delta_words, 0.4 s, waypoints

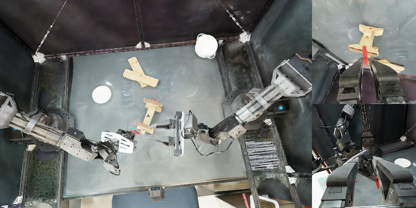R -25 639 113, -100 -3 7, 6 16 98, 26. L -107 778 130, 46 79 39, -88 35 33, 8. Camera 923, -1 95 31, 100 2 0

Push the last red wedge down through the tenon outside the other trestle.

R right 0 tipaway 0 open 1 L right 15 down 28 away 8 tipaway 1 tipleft 2 close 8
